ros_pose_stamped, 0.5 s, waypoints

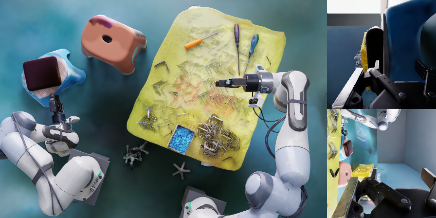R 581 -124 276, -34 94 0, 0 0 100, 88. L 276 656 -231, 85 53 -6, -4 -4 -100, 73. Camera 410 51 1592, 0 0 -100, 33 -94 0
right_pose: {position: {x: 0.5810, y: -0.1240, z: 0.2759}, orientation: {x: 0.123, y: -0.696, z: -0.697, w: 0.121}}
right_gripper: {position: 0.0880}
left_pose: {position: {x: 0.2764, y: 0.6563, z: -0.2314}, orientation: {x: -0.639, y: 0.348, z: -0.335, w: 0.598}}
left_gripper: {position: 0.0733}

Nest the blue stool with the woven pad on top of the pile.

right_pose: {position: {x: 0.5808, y: -0.1241, z: 0.2758}, orientation: {x: 0.123, y: -0.696, z: -0.697, w: 0.121}}
right_gripper: {position: 0.0877}
left_pose: {position: {x: 0.3108, y: 0.6767, z: -0.2331}, orientation: {x: -0.635, y: 0.350, z: -0.332, w: 0.603}}
left_gripper: {position: 0.0729}
